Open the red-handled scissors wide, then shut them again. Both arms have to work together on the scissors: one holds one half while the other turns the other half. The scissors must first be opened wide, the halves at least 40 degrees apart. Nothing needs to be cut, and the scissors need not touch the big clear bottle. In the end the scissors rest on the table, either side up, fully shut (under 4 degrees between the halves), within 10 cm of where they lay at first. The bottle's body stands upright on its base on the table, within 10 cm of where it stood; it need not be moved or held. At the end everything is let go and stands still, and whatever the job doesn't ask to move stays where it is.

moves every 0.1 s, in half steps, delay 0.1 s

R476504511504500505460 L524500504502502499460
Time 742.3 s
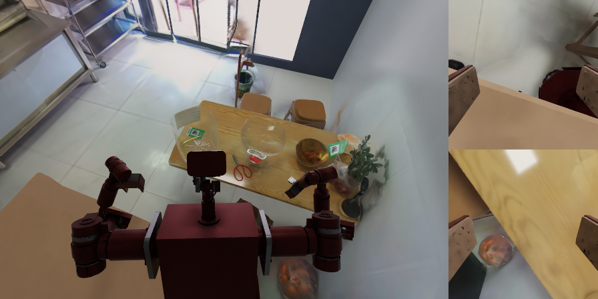C556 R593782376501596527576482563074e618768322 L384781372500600501600500501075e364762331

R452508523509500508460 L547500511506502498460
R419514539515502516475 L593504524510506497474
R391518553521502524485 L633504533515510496483e556496529
R388522558524500527495 L666504540518512494494e573492534
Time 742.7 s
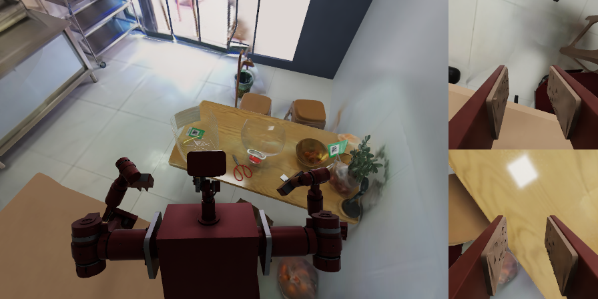C556 R580784383491593536579484560025e611772320 L400782375502600506600499497027e372763333

R393524559525502529500 L687508546521514494500
R410524553525502529500e445528437 L695508547522516493500
R424522549525502529500e455524431 L695508547522516493500
R443522547525502529500 L684508549524516491500
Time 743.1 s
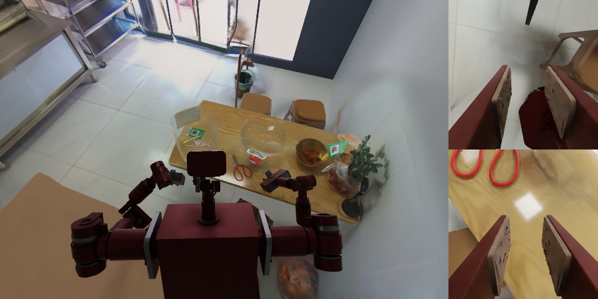C556 R558788396473580554582491556022e599778308 L440784385508597521599495486024e391761340

R456524545525502529500 L674508546524516491500
R473522537523502525500 L660510545525516493500
R485518532521502524500 L649508543525516493500e554464523
R495514522514502517500 L632510541524516491500e543462525
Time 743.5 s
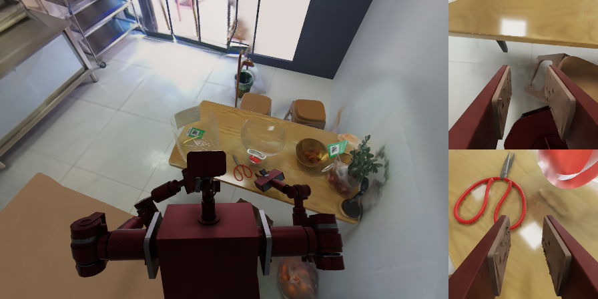C556 R550793405459561568584497553022e596780295 L478787394517591537596493473024e408757343

R501508512509500511500 L619510541525518493500
R501502507505500506500 L605512539523516494500
L595510537524516491500
L580510534524516491500e519478511
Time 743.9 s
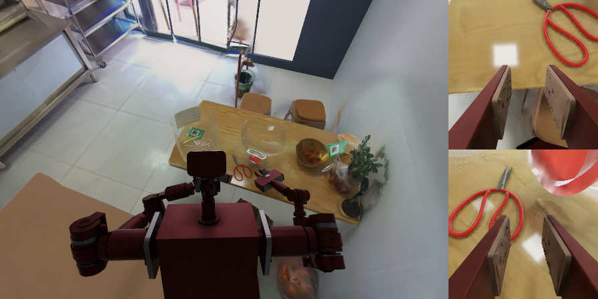C556 R550794408455554571585500553022e597780290 L503790403527582550591494459024e418751345

L570512531522516493500e512476516
L552512530521514494500
L538512526521512494500
L526506520516512495500
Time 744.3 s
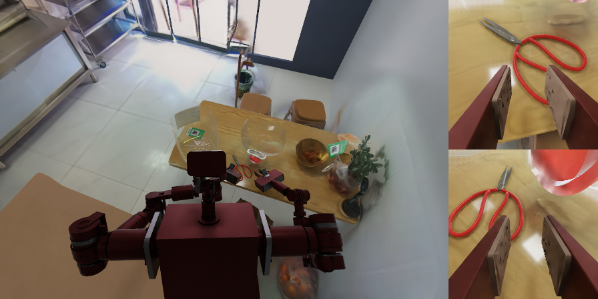C556 R550794408455554571585500553022e597780290 L517793410538571559586498448024e421748346

L517508515513510497500e490494510
L510504513510506497500e491490515
L503500510506504498500
L501498504
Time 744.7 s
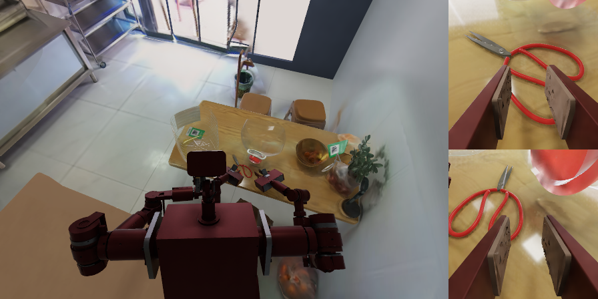C556 R550794408455554571585500553022e597780290 L521795411543565562582500443024e420748347

hold
L500498503
L500498503
L500498503
hold
R492508509 L497502510
R482514519 L494506518497498502500
R475520527 L489514521495498504500
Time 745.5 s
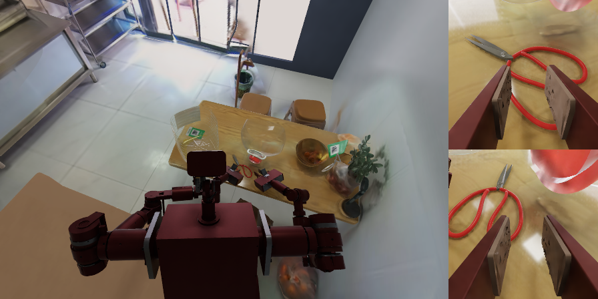C556 R549796409455554571585501552022e596780291 L520796413543565562582500443024e420747347

R474526531499498498500 L490520523495500504500
R477526529 L493524521494500505500e507476515
R480524523 L495524517494500505500e510476515
R487522516502498499500 L496522511495500504500
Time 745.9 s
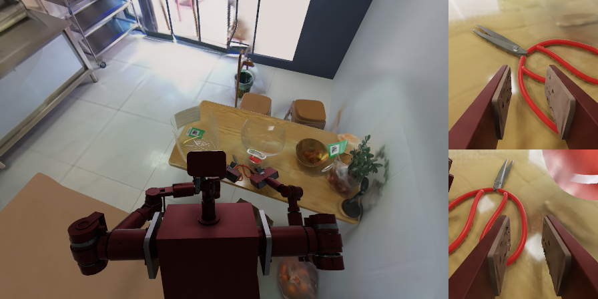C556 R544801415455555570585501553022e592781296 L518801418540569560582501443024e421744349

R490518510 L498522504
R495512507 L501516502497500502500
R497508502 L500512500e508486507
R498504501 L500506500e501490507
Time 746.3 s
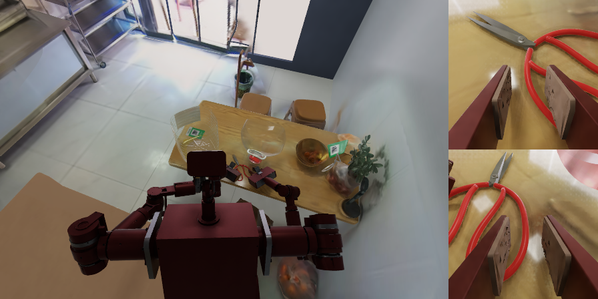C556 R542805417455555570584500554022e591781298 L518805419539572558583501444024e423743349

hold
hold
hold
L503502500
R499500498 L504502499
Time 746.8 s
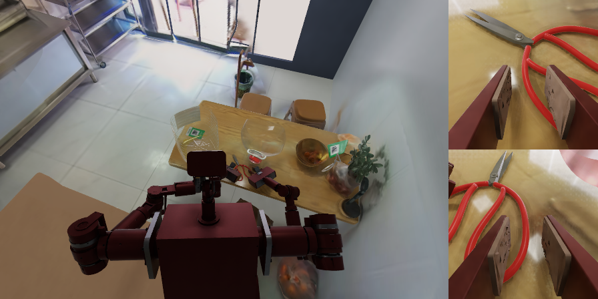C556 R542805417455555570584500554022e591781298 L518805419539572558583501444024e423742350

R499504498 L502506499
R499508498 L502508499
R500508500500500500494 L500508500500500500494
R500506500500500500494 L500506500500500500494e499488508
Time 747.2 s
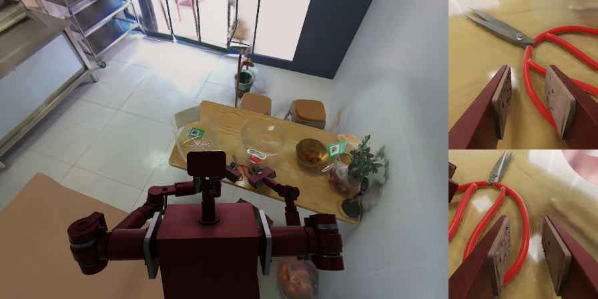C556 R542806417455555571584500554020e591781298 L518806419539572558583501444023e424742350

R500504500500500500491 L500502500500500500489e497488510
R500502500500500500491 L498500501500500500490
R499500498500500500494 L500500500500500500493
R499500498500500500495 L500500500500500500494
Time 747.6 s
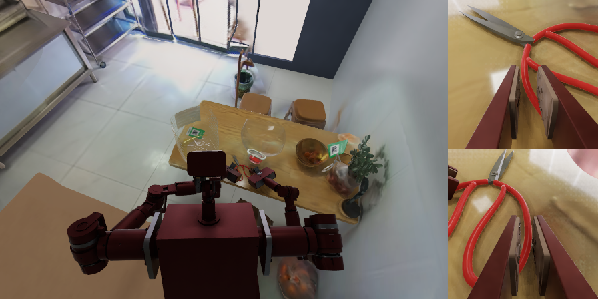C556 R542806418455554571584500554007e591781297 L518807419539572558582501443009e424740351

R500500500498500501495 L500500500500500500495
R500500500500500500495 L500500500500500500495
R500500500500500500495 L500500500500500500495
R500500500500500500504 L500500500500500500504
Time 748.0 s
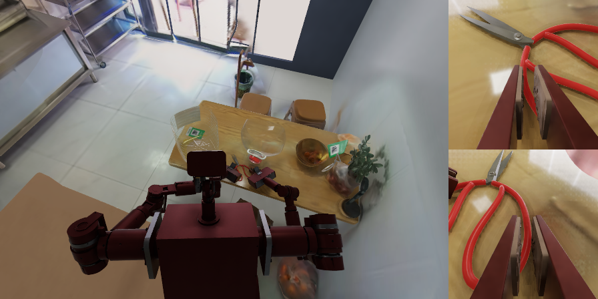C556 R542806418455554571584500554007e591781297 L518807419539572558582501443007e424740351

R501496492 L502494493
R504492482500504500500 L504490486500504500500
R506496469500508500500 L507494477500508500500
R509500460500508500500 L508498468500510500500
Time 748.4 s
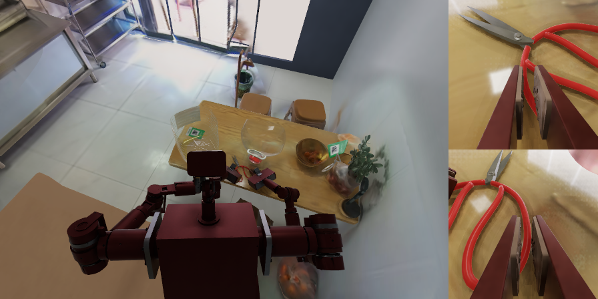C556 R543806415457555572585500552007e591781294 L519806416540572557581501442007e423741351

R508500455500508500500 L510500464500510500500
R508502453500510500500 L508500465500510500500
R509502457498510501500 L510500467500510500500e489496509
R507502461498508501500 L509500470500508500500e491494507
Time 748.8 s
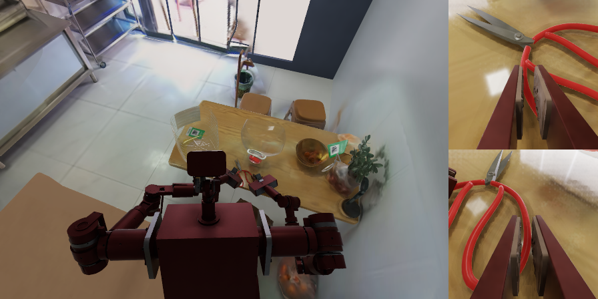C556 R545805405462554575589500546007e589781283 L521806409544572553577501436007e420742352

R510500477500500500500 L507498479
R512502493500492500500 L504500486500504500500
R517500515500482500500 L502500493
R518500529500474500500
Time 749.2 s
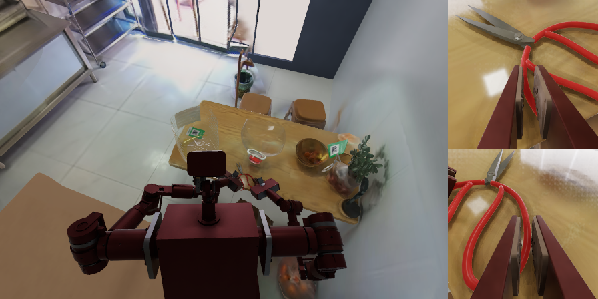C556 R547806402459555573588501548006e593780280 L522806405546572552574501433007e419741352

R518498536500472500500
R518498539500472500500
R514496540500474500500
R510496538500476500500
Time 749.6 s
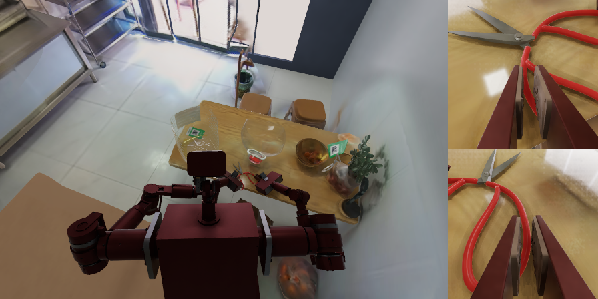C556 R549806408444555562574500567007e606779294 L521806405546572552574501433007e419741353

R505498529500482500500
R503498520501488502500 Le499490508
R500498510 Le499490508
R501498504
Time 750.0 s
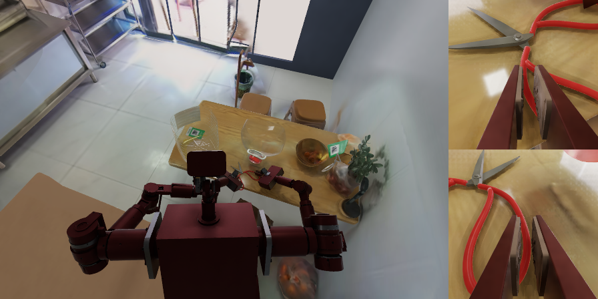C556 R550806414437555555565500576007e610777304 L522806405546572552574501433007e419741353

hold
hold
hold
R500500497497506500500
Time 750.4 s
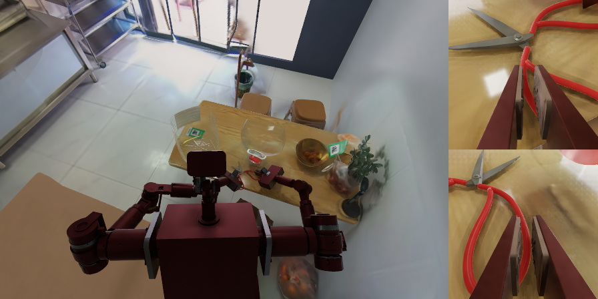C556 R550806414436554555565500576007e610777304 L522806405546572552574501433007e419740353

R499500493497508500500 L499500498
R499500486500512500500
R498500478500516500500
R496500472500520500500
